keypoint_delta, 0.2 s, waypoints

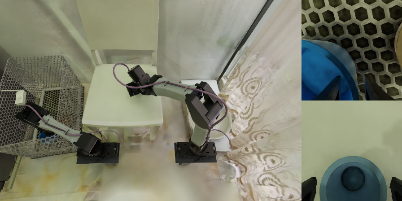R -63 788 498, -29 79 53, 87 0 48, 83. L -670 1196 360, -25 96 11, 80 14 58, 27. Camera 1232, 1 89 46, 100 -2 0

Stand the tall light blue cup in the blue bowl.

R504468499496501496504501500 L502466500505500501498499496
